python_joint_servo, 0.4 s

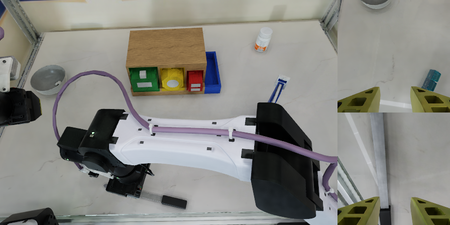R joints 74 131 114 -74 2 0, 126 116 61, 3 -4 -100, 96 -26 4, 29. L joints 10 57 61 -63 0 2, 238 342 211, 50 8 -86, 15 -99 -1, 29. Camera -41 14 619, 54 4 -84, -1 -100 -5
right.servo_j([1.300, 2.294, 1.987, -1.295, 0.042, 0.006])
right.gripper.move(0.029)
left.servo_j([0.168, 1.001, 1.064, -1.106, 0.007, 0.027])
left.gripper.move(0.029)

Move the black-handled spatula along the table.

right.servo_j([1.315, 2.293, 1.993, -1.315, 0.011, 0.005])
right.gripper.move(0.030)
left.gripper.move(0.030)
